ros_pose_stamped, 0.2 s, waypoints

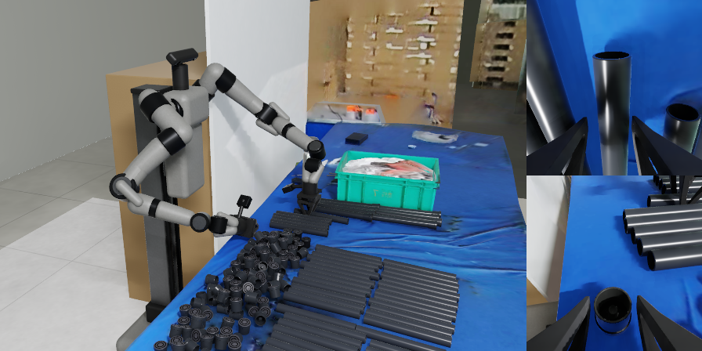R 307 -103 23, 13 92 -38, 99 -15 0, 41. L 470 90 16, 0 1 -100, 12 99 1, 39. Camera 928 -1648 826, -33 88 -34, 94 35 0
right_pose: {position: {x: 0.3072, y: -0.1030, z: 0.0227}, orientation: {x: -0.630, y: -0.541, z: -0.421, w: 0.365}}
right_gripper: {position: 0.0405}
left_pose: {position: {x: 0.4702, y: 0.0903, z: 0.0159}, orientation: {x: -0.062, y: -0.998, z: -0.003, w: 0.001}}
left_gripper: {position: 0.0394}

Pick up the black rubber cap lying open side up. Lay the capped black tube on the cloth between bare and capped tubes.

right_pose: {position: {x: 0.3076, y: -0.1029, z: 0.0230}, orientation: {x: -0.630, y: -0.541, z: -0.421, w: 0.365}}
right_gripper: {position: 0.0402}
left_pose: {position: {x: 0.4717, y: 0.0911, z: 0.0159}, orientation: {x: -0.057, y: -0.998, z: -0.005, w: -0.002}}
left_gripper: {position: 0.0392}
